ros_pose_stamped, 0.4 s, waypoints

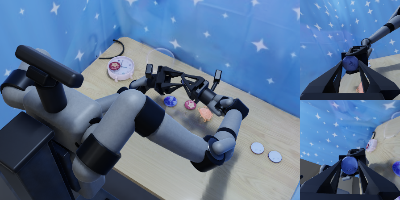R 477 -106 190, 13 98 14, 28 10 -95, 43. L 471 -96 188, 23 -88 42, -86 -38 -33, 43. Camera -330 -496 1177, 52 35 -78, 56 -83 0
right_pose: {position: {x: 0.4767, y: -0.1056, z: 0.1897}, orientation: {x: -0.655, y: -0.044, z: -0.153, w: 0.739}}
right_gripper: {position: 0.0428}
left_pose: {position: {x: 0.4707, y: -0.0961, z: 0.1875}, orientation: {x: 0.360, y: -0.403, z: 0.749, w: 0.384}}
left_gripper: {position: 0.0433}

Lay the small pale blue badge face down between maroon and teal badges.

right_gripper: {position: 0.0000}
left_pose: {position: {x: 0.4707, y: -0.0962, z: 0.1875}, orientation: {x: 0.360, y: -0.404, z: 0.748, w: 0.384}}
left_gripper: {position: 0.0563}
